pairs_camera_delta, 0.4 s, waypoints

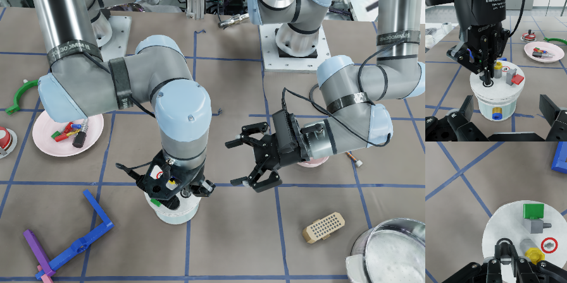R -59 105 685, -6 50 86, -83 -50 23, 16. L 35 50 679, -91 28 29, -11 -87 48, 88. Camera 801, 5 -50 -86

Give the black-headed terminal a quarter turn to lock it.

R: position x=+1 y=+0 z=+0 rotation rx=+1.7 ry=-15.0 rz=-26.0 grip=-16
